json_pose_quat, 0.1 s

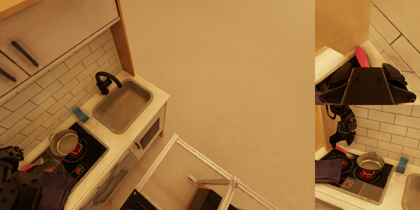R 397 122 44, 32 41 -86, 80 -61 1, 56. Camera 10 -137 567, 29 -36 -88, -78 -62 0
{"arm": {"position": [0.397, 0.122, 0.044], "rotation": [0.117, -0.863, -0.429, -0.240], "gripper": 0.056}}

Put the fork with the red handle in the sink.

{"arm": {"position": [0.397, 0.122, 0.042], "rotation": [0.087, -0.877, -0.432, -0.191]}}
